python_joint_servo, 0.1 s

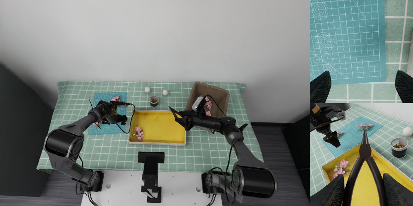R joints -4 75 -35 80 59 -103, 270 -133 207, 40 81 -43, 81 -53 -24, 46. L joints -17 95 -54 0 46 -16, 294 213 69, 12 2 -99, -2 -100 -3, 78. Camera -91 -25 926, 52 2 -86, 2 -100 -1
right.servo_j([-0.067, 1.308, -0.609, 1.389, 1.025, -1.794])
right.gripper.move(0.046)
left.servo_j([-0.295, 1.661, -0.937, 0.006, 0.800, -0.276])
left.gripper.move(0.078)

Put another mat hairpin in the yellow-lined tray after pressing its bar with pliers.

right.gripper.move(0.030)
left.servo_j([-0.155, 1.637, -0.927, -0.072, 0.761, -0.027])
